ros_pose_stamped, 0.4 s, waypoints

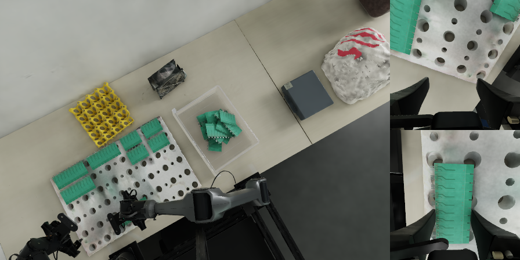R 159 170 56, -9 16 -98, 100 4 -8, 59. L 203 407 127, -1 -1 -100, -92 -38 2, 82. Camera 194 -121 1111, 13 -8 -99, -48 -88 0
right_pose: {position: {x: 0.1590, y: 0.1695, z: 0.0561}, orientation: {x: -0.691, y: -0.717, z: -0.028, w: 0.087}}
right_gripper: {position: 0.0593}
left_pose: {position: {x: 0.2028, y: 0.4065, z: 0.1271}, orientation: {x: 0.831, y: -0.555, z: -0.004, w: 0.006}}
left_gripper: {position: 0.0819}

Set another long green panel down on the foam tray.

right_pose: {position: {x: 0.1605, y: 0.1713, z: 0.0591}, orientation: {x: -0.692, y: -0.715, z: -0.035, w: 0.091}}
right_gripper: {position: 0.0487}
left_pose: {position: {x: 0.2029, y: 0.4066, z: 0.1270}, orientation: {x: 0.831, y: -0.556, z: -0.004, w: 0.007}}
left_gripper: {position: 0.0824}
